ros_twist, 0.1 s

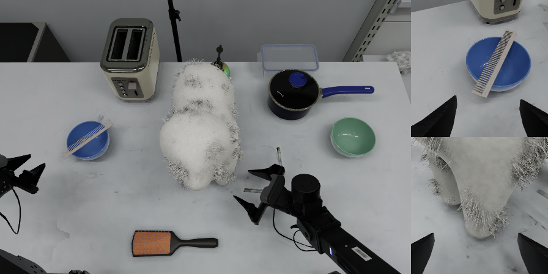R 276 -100 76, 47 80 -37, 86 -51 -4, 86. L 309 462 164, 75 -33 -57, -39 -92 1, 55. Camera 19 -19 895, 45 3 -89, 1 -100 -3

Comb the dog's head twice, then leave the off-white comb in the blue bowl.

right_twist: {linear: {x: 0.087, y: 0.005, z: -0.026}, angular: {x: 0.01, y: 0.03, z: 0.95}}
right_gripper: {position: 0.086}
left_twist: {linear: {x: 0.000, y: 0.000, z: 0.000}, angular: {x: 0.01, y: -0.02, z: -0.02}}
left_gripper: {position: 0.056}
